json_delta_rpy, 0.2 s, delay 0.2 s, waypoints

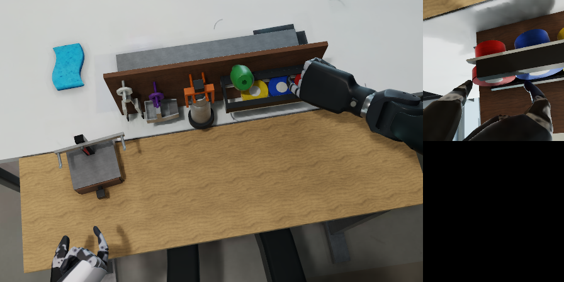R 571 -197 135, 68 -5 -73, 19 98 10, 67, tips 6 84 175, 8 166 187, -6 95 121, -25 98 124, -43 98 120. L 309 287 161, 92 21 -34, 21 -98 -3, 45, tips 4 109 164, 5 177 168, 14 112 108, 34 115 106, 51 120 104. Camera 182 60 1021, 31 -4 -95, -13 -99 0

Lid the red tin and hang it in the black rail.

{"right": {"position": {"x": 4.8, "y": -9.7, "z": -2.1}, "rotation": {"roll": 7.0, "pitch": 3.1, "yaw": 11.9}, "grip": 0.91, "thumb": {"thumb_x": -0.1, "thumb_y": -3.4, "thumb_z": 0.5}, "index": {"index_x": 0.0, "index_y": 6.8, "index_z": -1.8}}, "left": {"position": {"x": -0.2, "y": -0.1, "z": 0.0}, "rotation": {"roll": -0.2, "pitch": 0.3, "yaw": 0.0}, "grip": 0.51, "thumb": {"thumb_x": 0.0, "thumb_y": 0.7, "thumb_z": -0.1}, "index": {"index_x": 0.0, "index_y": -0.1, "index_z": 0.0}, "middle": {"middle_x": 0.0, "middle_y": 0.0, "middle_z": -0.1}}}
